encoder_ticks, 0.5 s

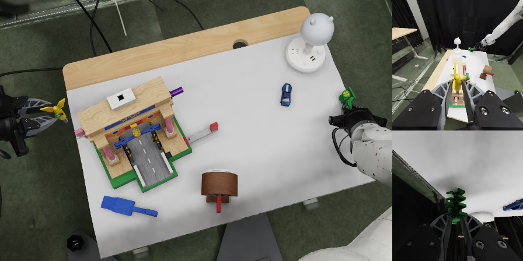R joints -40 -27 -26 -55 -63 18 0, 419 -577 74, 68 -25 -69, 32 95 -3, 13. L joints 40 -30 -42 -87 -38 20 -66, 467 157 397, 17 -81 -56, -98 -20 -1, 15. Camera 83 -37 1230, 31 -8 -95, -26 -96 0
1589,1741,1752,1420,1328,2251,2043,13,2499,1705,1567,1056,1614,2273,1296,15

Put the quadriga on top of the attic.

1650,1817,1750,1310,1277,2226,2089,0,2499,1705,1567,1056,1614,2273,1296,0
